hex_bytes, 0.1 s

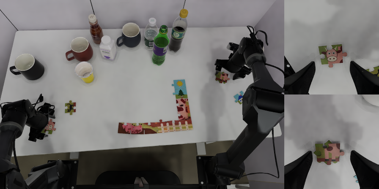R 392 821 409, 0 100 0, 95 0 -32, 73. L -362 814 169, -1 100 0, 24 0 97, 68. Camera 848, 2 94 35, 100 -2 0

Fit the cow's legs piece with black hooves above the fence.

80080080080080080043980C7FB82380D8037E2416
